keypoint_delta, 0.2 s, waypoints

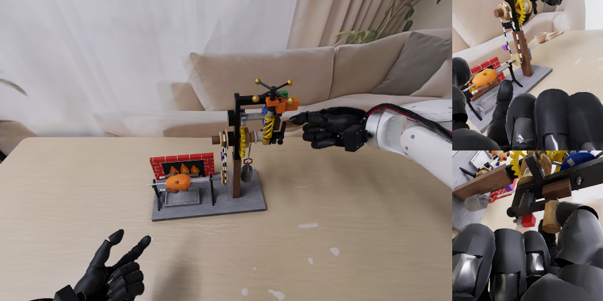R 152 339 427, -94 -23 23, 6 -83 -55, 13, tips -4 -139 198, 11 -158 197, -4 -123 119, -5 -129 104, 21 -117 97. L -177 438 192, 20 -34 92, 59 79 16, 43, tips -25 131 205, -2 178 197, -4 127 108, 4 136 94, 15 128 80. Camera 622, -1 72 70, 100 1 0

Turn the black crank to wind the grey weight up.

R500509483501490491499512506t500500500r500500500l500500500 L500500500503504501497496499t501500500i500499500
